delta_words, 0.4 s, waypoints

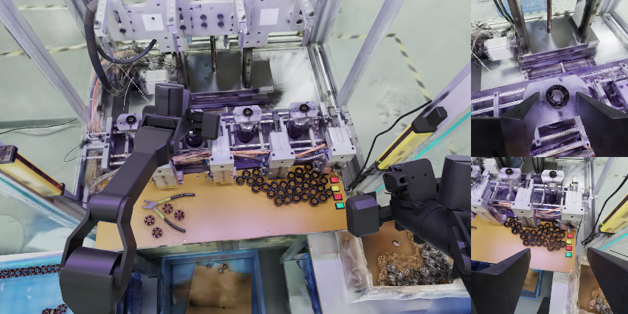R 266 524 195, -15 76 63, 97 0 23, 59. L -118 666 459, 11 68 72, 99 0 -15, 38. Camera 832, 1 89 45, 100 -1 0

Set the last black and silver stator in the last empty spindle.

R down 1 cw 1 open 1 L left 2 up 11 near 3 tipaway 0 open 22
